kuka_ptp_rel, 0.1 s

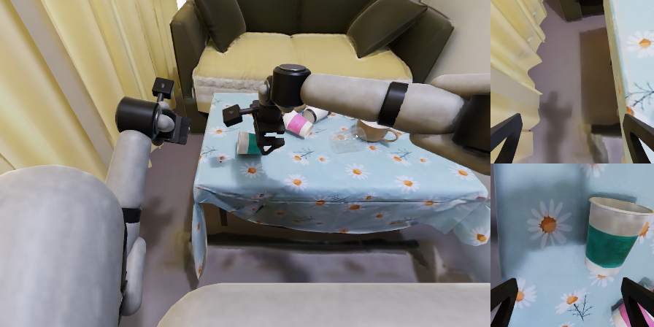R joints -60 18 -64 -90 -16 50 -66, 571 11 115, 20 10 -98, 97 13 21, 89. L joints -4 19 5 -130 6 80 -4, 589 274 134, 74 11 -66, -4 -98 -21, 89. Torso joints 320. Base. Camera 64 59 534, 70 0 -71, 0 -100 0

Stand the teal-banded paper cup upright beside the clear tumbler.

L: GRIP(89.7)
SET_base({forward 4.6, left 1.7, turn_left 0.00})
